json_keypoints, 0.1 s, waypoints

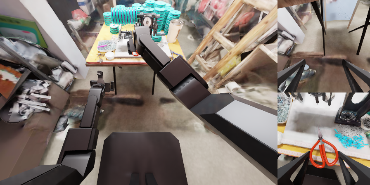R 717 29 49, 50 10 -86, 18 -98 -1, 75. L 604 272 -122, 82 9 -56, 2 -99 -13, 99. Base. Camera 218 26 401, 50 0 -86, 0 -100 0
{"right": {"points": [656.6, 16.8, 151.9, 708.1, 75.9, 49.3, 725.7, -17.8, 48.5]}, "left": {"points": [505.3, 260.4, -54.1, 605.0, 212.5, -129.7, 602.6, 330.6, -113.7]}, "base": [0.0, 0.0, 0.000]}

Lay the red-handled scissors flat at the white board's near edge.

{"right": {"points": [656.9, 15.3, 149.2, 709.4, 72.6, 47.0, 725.5, -17.4, 45.7]}, "left": {"points": [505.3, 260.4, -54.2, 605.0, 212.5, -129.9, 602.5, 330.7, -113.9]}}
